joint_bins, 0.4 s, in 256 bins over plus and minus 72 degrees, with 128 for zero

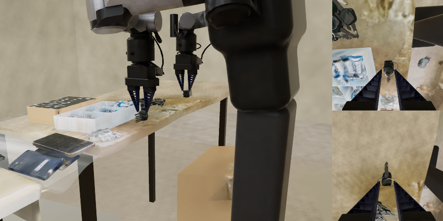R joints -51 -78 47 -95 -87 80 38, 355 -344 38, -5 0 -100, -99 16 5, 35. L joints -84 39 -75 -99 82 85 102, 326 47 37, -4 0 -100, -100 5 4, 33. Camera -235 892 298, 47 -84 -25, -87 -49 0

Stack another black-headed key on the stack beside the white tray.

127 127 127 127 127 129 128 89 127 129 129 127 129 129 128 86
